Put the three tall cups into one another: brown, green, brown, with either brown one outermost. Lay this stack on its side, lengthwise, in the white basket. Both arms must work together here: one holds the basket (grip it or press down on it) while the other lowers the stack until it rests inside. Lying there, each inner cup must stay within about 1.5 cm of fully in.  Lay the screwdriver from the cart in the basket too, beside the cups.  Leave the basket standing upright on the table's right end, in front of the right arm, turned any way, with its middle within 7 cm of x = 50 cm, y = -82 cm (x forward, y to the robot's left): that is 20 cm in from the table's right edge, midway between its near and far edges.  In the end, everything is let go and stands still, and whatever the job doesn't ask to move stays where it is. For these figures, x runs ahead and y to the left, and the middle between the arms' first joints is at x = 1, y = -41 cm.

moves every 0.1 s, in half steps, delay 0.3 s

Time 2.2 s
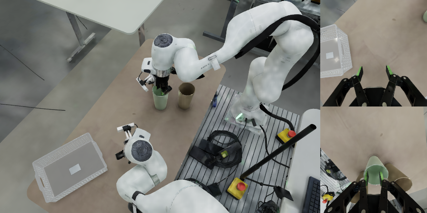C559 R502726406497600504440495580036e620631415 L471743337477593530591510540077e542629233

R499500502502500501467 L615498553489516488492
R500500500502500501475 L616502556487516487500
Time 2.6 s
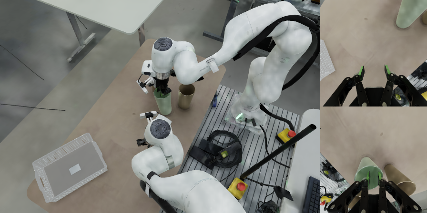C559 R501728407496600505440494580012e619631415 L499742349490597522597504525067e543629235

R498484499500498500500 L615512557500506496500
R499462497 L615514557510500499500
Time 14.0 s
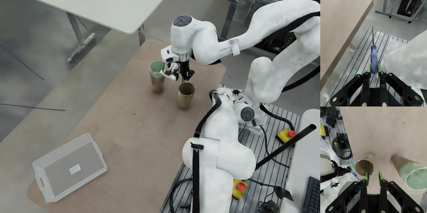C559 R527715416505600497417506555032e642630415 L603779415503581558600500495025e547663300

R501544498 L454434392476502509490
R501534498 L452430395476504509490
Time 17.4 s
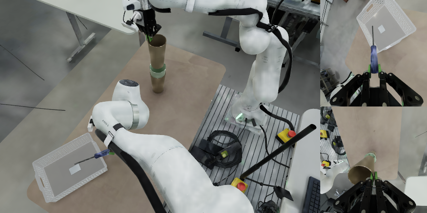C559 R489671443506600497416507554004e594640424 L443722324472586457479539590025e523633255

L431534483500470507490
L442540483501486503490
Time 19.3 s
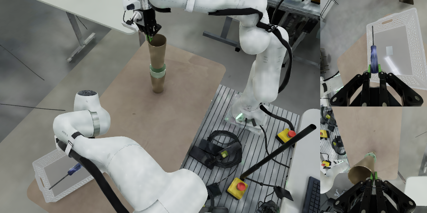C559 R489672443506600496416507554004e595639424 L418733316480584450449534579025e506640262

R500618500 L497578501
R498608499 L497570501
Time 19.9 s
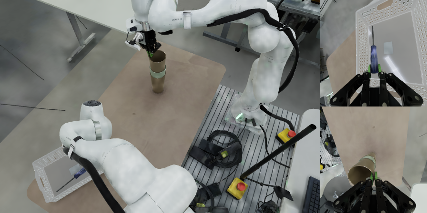C559 R489702443507600496416508554004e602636423 L417755316480584450449535579025e500645266

R500512500502498501522 L498514499500500500514
R500506500502498501522 L500508500500500500514
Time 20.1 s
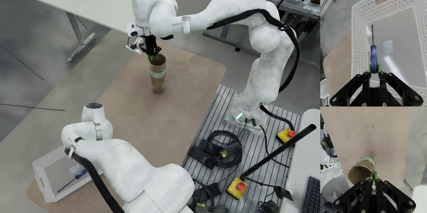C559 R489704443506600496416508554004e602636423 L417757316480584450449535579025e499646266

R498506499502500501520 L500504500500500500514
R498500499500500500511 L500504500500500500508
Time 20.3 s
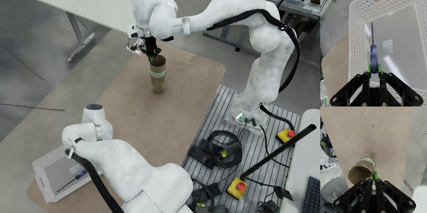C559 R489705443506600496416507554005e603636423 L417759316480584450449535579025e498646267

R500482500 L503486507
R500464500 L505468515
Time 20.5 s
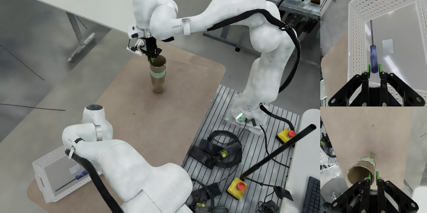C559 R489706443506600496416507554022e603635423 L417759316480584450449535579039e498646267

R504444509496500502500 L511440521502498501500
R509440520493498503500 L514428523503498502500
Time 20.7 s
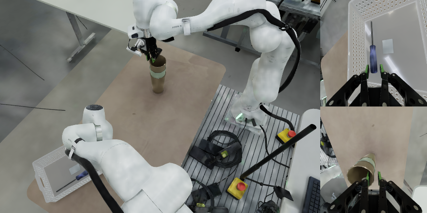C559 R489703443506600496416507554026e603635423 L417758317480584450449534579039e499646267

R522462549476492509515 L516420517519500512500
R531486568462488512515 L517418511533500518500
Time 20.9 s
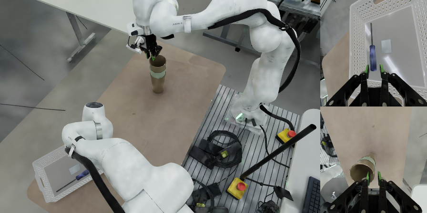C559 R489699443505600496416507554026e603635423 L418753319480585451448534579039e500645266

R533514579454488516526 L549446478542500524500
R526522564454486516518 L575476455541500525500
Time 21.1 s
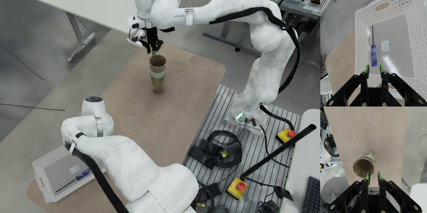C559 R491693447503599489414508551027e605635425 L419745322477586455447528580039e505641263

R515544537454486516518 L582510455534502521500
R511560535456486515510 L569510458527502517500
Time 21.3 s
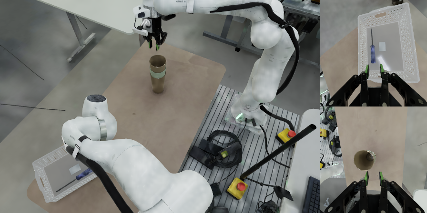C559 R496694457498596472412511545043e606635428 L421736321470590468445511583039e516635256

R506584520456488515514 L537508474517500511500
R502594508456488518508 L524508484510500506500
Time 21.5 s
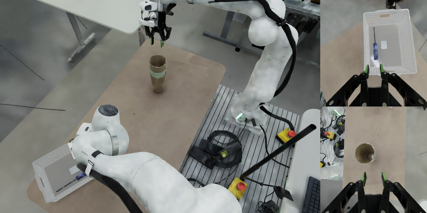C559 R498698461494590456409513539054e605636432 L431737317461590481445495584039e528631247

R497600501456486518513 L507504493
R497600501454486516507 L500500496
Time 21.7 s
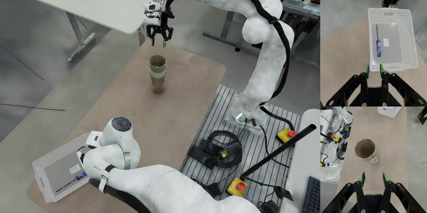C559 R499706464492581442406514532061e602638436 L436737314458590487446486583039e536630243

R495594497454486516513
R495592497457488516506
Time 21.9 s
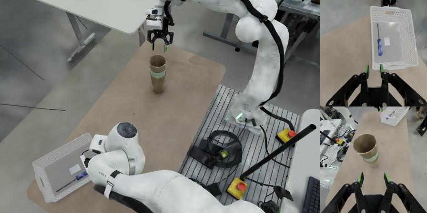C559 R499720464490566426403512523071e596643443 L436738313457590489446485583039e538629241

R494582482457488516508
R494576468457486516500
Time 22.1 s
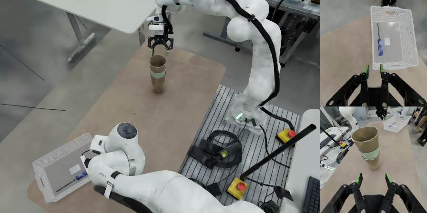C559 R499730463490552415402509517078e590650450 L436738313457590489446485583039e538629241

R495560462464488513500
R494544464473492509500
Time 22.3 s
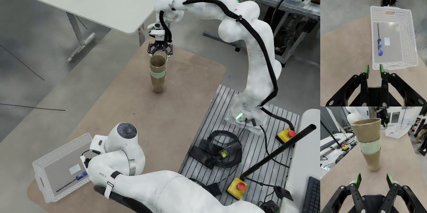C559 R499737462491541409401506513081e586656455 L436738313457590489446485583039e538629241

R496516476484496507500
R498508485491496504500
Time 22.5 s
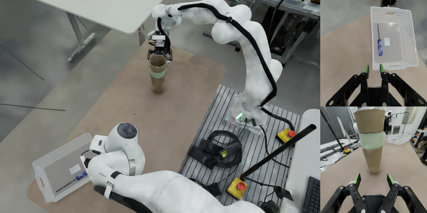C559 R499745457494527404400503507083e582663459 L436738313457590488446485583039e538629241

R498504496
hold
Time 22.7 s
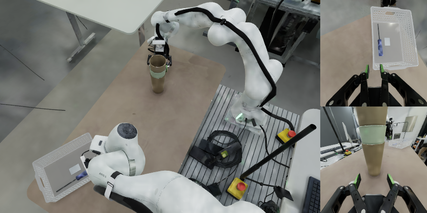C559 R499747454495520402400500505083e580668461 L436738313457589488446485583039e538629241

hold
hold
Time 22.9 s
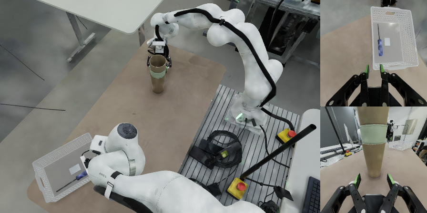C559 R499747454496519402400500504083e579668462 L436738313457589488446485583039e538629241

hold
hold
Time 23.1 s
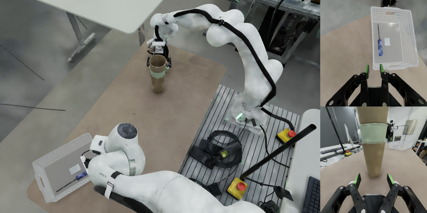C559 R498747454496519402400500504083e579669462 L436738313457589488446485583039e538629241

R500500477 L495516497
R500500455 L488530493
R498500435 L480544495
R496498434 L476544497
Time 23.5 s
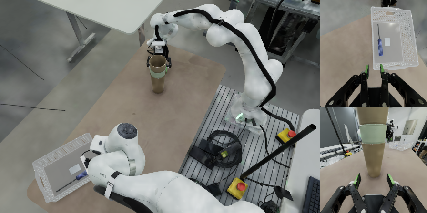C559 R498747453496518402400500504083e579668461 L436738312457589488446485583039e538629241

R497500440 L480534497
R498502447 L484526499
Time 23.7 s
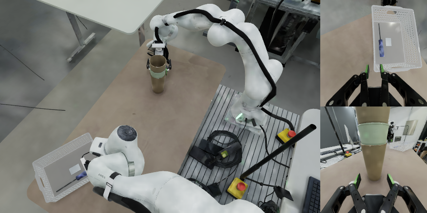C559 R498747446497518402400500504083e580665459 L435743311457589488446485583039e535630243

R499502457 L492512502500500500461
R498500466 L496506502500500500461
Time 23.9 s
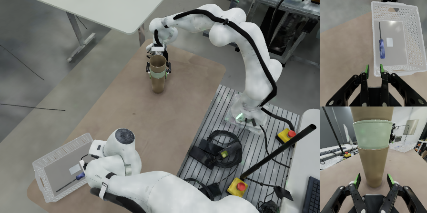C559 R498747439496519402400500504083e580663456 L433747311457589488446485583039e532630244

R499500483502502501460 L496500502500500500464
R499502494502502501460 L497502501500500500473
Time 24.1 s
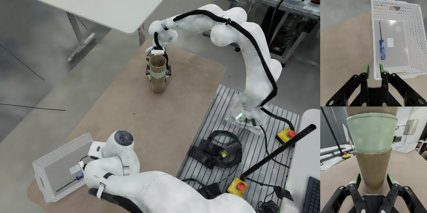C559 R498747434496518402400500504083e580660454 L432748311457589488446485583032e531630245

R500502500500502500460 L497502501500500500483
R501500498500500500460 L497502501500500500492
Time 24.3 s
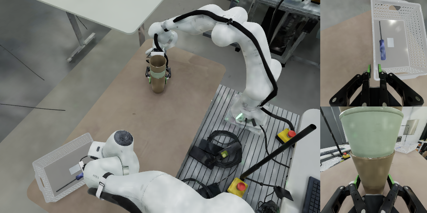C559 R497747432496519402400500504079e581659453 L432748311457589488446485583013e530630245

R501474498500500500460 L497502501500500500492
R501448498500500500460 L497502501501500498492
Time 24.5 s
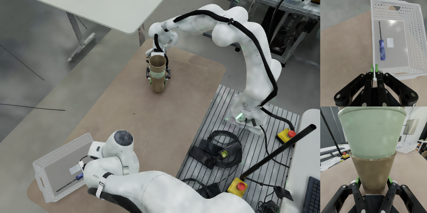C559 R497747432495519402400500505076e581659453 L432748311457589488446485583008e530630245

R500436500
R500446500
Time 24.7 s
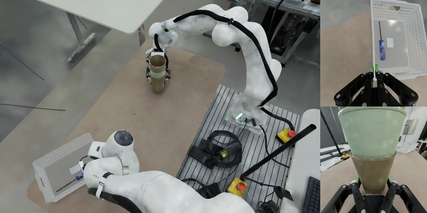C559 R497746432496519402400500505076e582658452 L432748311457589488446485583008e530630245

R501478498
R501494498
